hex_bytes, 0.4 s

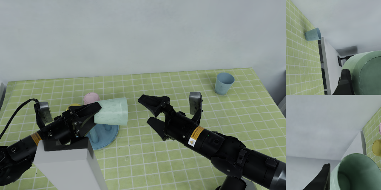R 16 446 328, -77 14 62, 21 98 5, 99. L -125 436 316, 74 8 67, 21 -97 -13, 59. Camera 727, 0 76 65, 100 0 0

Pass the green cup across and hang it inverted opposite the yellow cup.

A3D9878165C499B5CB00089372A831A497ADAF28E1
